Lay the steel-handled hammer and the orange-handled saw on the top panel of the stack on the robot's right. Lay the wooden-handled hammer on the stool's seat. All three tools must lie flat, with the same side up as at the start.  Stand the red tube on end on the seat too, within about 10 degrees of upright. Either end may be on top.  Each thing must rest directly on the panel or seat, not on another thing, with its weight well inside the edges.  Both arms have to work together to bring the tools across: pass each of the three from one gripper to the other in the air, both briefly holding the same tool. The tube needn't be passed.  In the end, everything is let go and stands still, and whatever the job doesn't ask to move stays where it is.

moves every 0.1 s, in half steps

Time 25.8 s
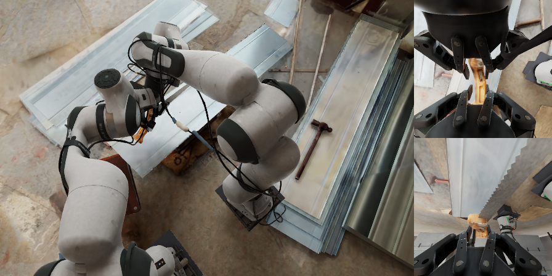C571 R443725346471572437591500458042e532629303 L440726337503600501591498458040e452628220

R501500498500500500460
R500500500500500500460
R500500500500500500460
R500500500500500500460 L502500501500500500516
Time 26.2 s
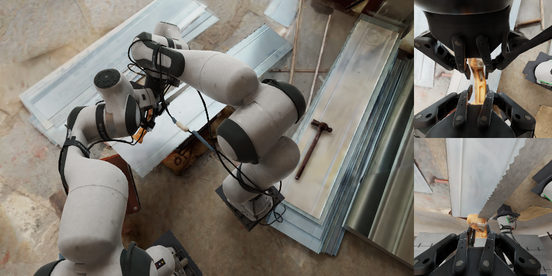C571 R443725345471572437591500458041e532629303 L439726337503600501591498458040e452628220

L502500501500500500516
L502500501500500500516
L500500500500500500510
L497472498
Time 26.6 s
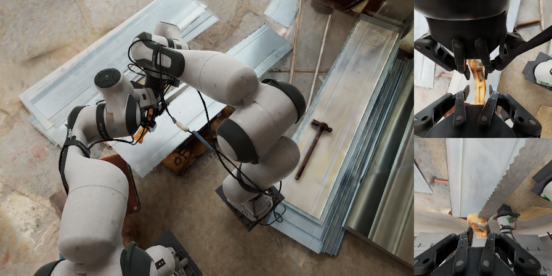C571 R443726346471572437591500458041e532629304 L440725338503600501590498457056e452628220

L495444496
R511500516 L482422497500496500500
R522500531 L471428498497494500500
R558508549 L440466507494484501500
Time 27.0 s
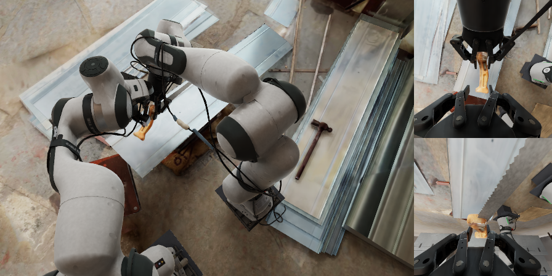C571 R446726350470572437590500457041e533629304 L436711337502600501592498461055e452628219

R586512552500496500490 L418496513493478502500
R616520542 L392536521492472501500
R628524526 L382552524492466501500
R635530507500496500490 L379564524492464501500
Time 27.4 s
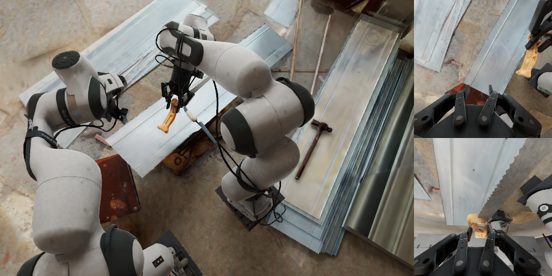C571 R470731358471572437591500459041e536629305 L413718340502600496599497483055e443630228

R636530499 L385570526493464502500
R630530493501496498490 L391576525493464502500
R633532490 L392582527493462502500
R632532484500496500490 L396590529493462502500
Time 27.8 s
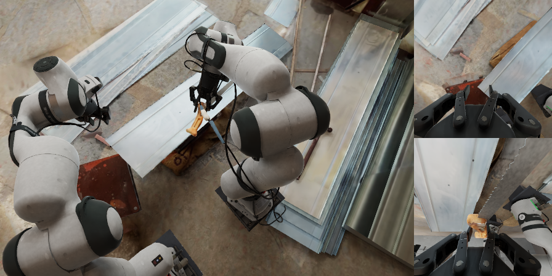C571 R498738357473573437592500461041e542628301 L391734344503600492599498512055e430636241

R633532483 L400592530493462502500
R632534481 L409598531493460502500
R632534481 L410600530493460502500
R632536481 L417608530494460501500
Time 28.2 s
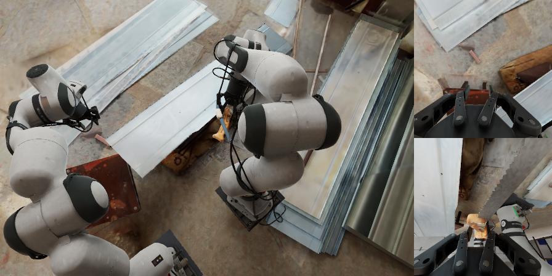C571 R525745354473572436592500461041e547628300 L372755350506599488591500541055e417649254

R630538480501498498490 L422610531494460501500
R628540479 L430616530496460499500
R628540479 L438620533497460498500
R630540477 L446624532498460499500
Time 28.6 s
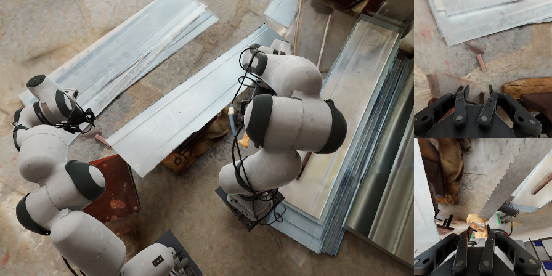C571 R552753349474573437592500462041e550628302 L359780355511599488575500566055e407668265

R629540475 L450626530498462499500
R629540472 L462630527501466498500
R627540471 L469632524501468498500
R628540466499498502490 L480628517501476498500
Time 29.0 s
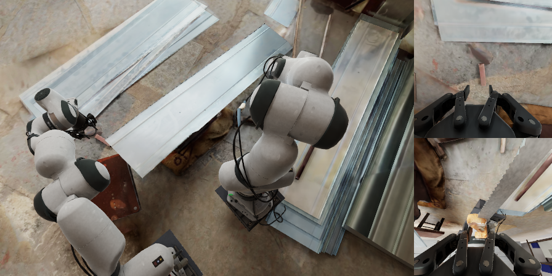C571 R579761343474573437592500462041e554630310 L352807359515598491557499582055e402690272

R626540465 L488620513501482498500
R626540459 L497590508502490501500
R624538458 L499566502
R622538451497496500490 L502526501
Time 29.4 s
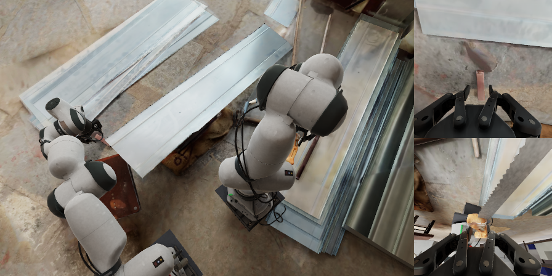C571 R605770334474573436593500462041e559636322 L352823360516598492552498586055e401705274

R623540450 L497508500
R618544446498496499490 L496502499
R616546445500496500490 L498504496
R610554443
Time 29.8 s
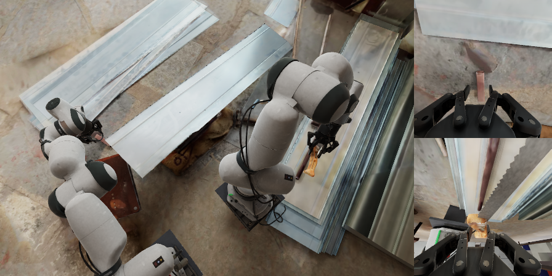C571 R629779323475572435593500464041e568645333 L352824360515599492552499586055e401706275

R609562445500496500490
R589580455
R570586463500496500490
R539576482
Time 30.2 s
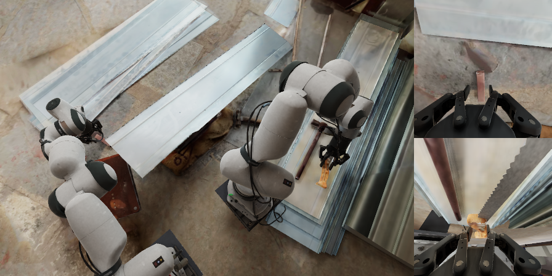C571 R646795313477572435594500466041e580658342 L352824360515599492552499586055e401706275

R519562494
R503526502
R503504502
R503494500
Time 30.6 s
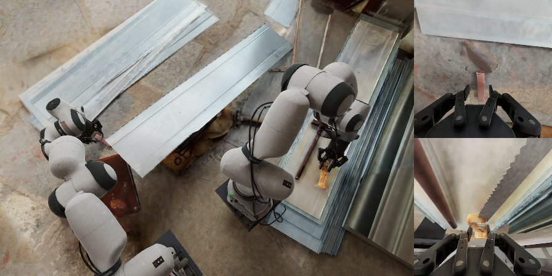C571 R647801313477572435594500467041e583663345 L352824360515599492552499586055e401706275

R500496500
hold
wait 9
R500502500 L503504500500498500500
R500504500 L503510500
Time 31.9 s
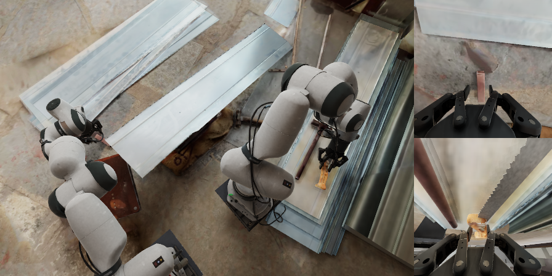C571 R647801313477572435594500467041e583663345 L352825360515599492551499586055e401706275

R501508498 L506514499
R502510501 L504514501500498500500
R502512501 L504512501
R503512502 L503510500
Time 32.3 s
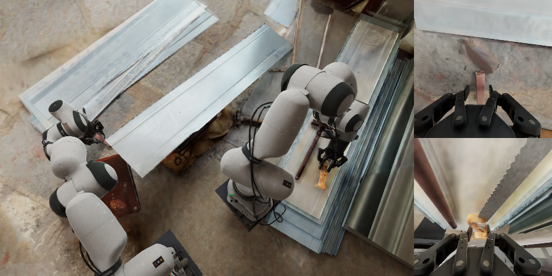C571 R647802313477572434594500467041e583664345 L353828360515599492550499587055e401707275

R503512502 L503512500
R502512501 L504512501500498500500
R502512501 L504512501
R502512501 L504512501
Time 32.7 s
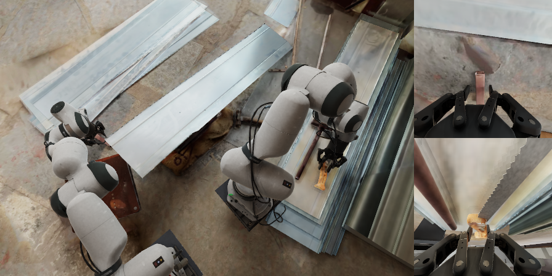C571 R647803313477572434594500467041e583665345 L353830360515599493549499587055e401709275

R502512501 L503512500
R503512502 L502512501
R503512502 L502512501
R503512502 L502512501
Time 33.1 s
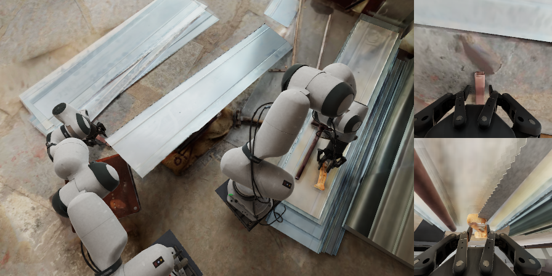C571 R647805313477572434594500467041e584666346 L354833359515599493549499587055e401710275

R502512501 L503512500
R502512501 L502506501500498500460
R502514501 L500502503500498500460
R502516501 L499498502500500500460
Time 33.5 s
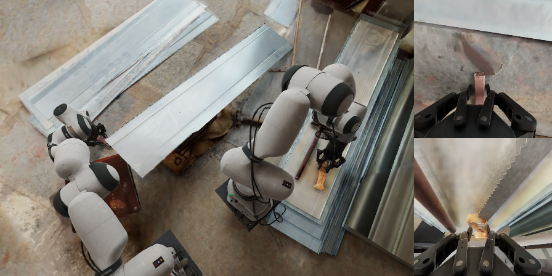C571 R647806313477572434594500467041e584667346 L354834359515599493548499587038e401711275

R503516502 L500498500500500500460
R503516502 L500498500500500500467
R503518502 L500500500500500500475
R500500500 L500500500500500500475
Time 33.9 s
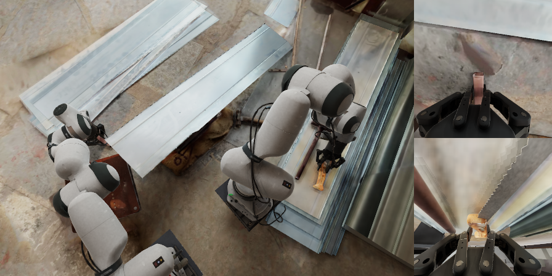C571 R647807313477572434594500467041e585667346 L354834359515599493548499587025e401711275

L500500500500500500475
hold
hold
hold
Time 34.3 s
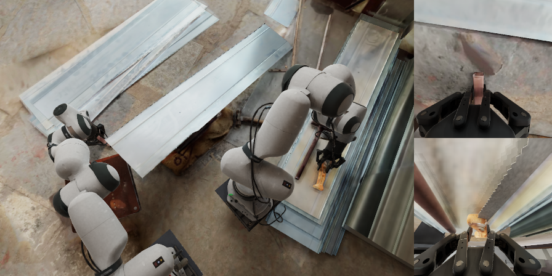C571 R647807313477572435594500467041e584667346 L354834359515599493548499588025e401711275

hold
hold
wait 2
R500502500499500502519 L500480500
R500502500499500502519 L498460499
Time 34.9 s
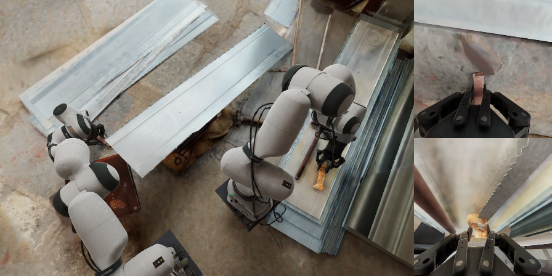C571 R647807313477572434594500467044e585667346 L354832359515599493549499587025e401708274

R502500501499500502519 L495416494506508502490
R502498501500500500512 L490390487512514501490
R506478519 L483374472522524504490
R510458537 L481376466530532507490
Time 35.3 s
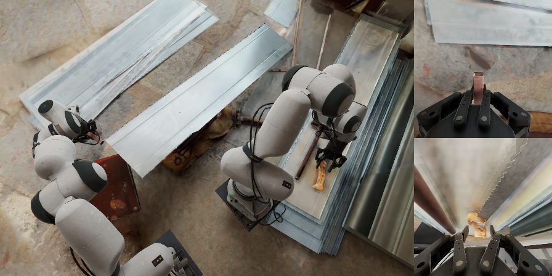C571 R648805315477572435594500467060e584667346 L349810357511599502561491579025e400685269

R507432568500504500500 L483386460536538512490
R500422580500510500500 L490392457536542512490
R468436589500526500500 L493400460536542515490
R441454591501538498500 L496406462536540515490
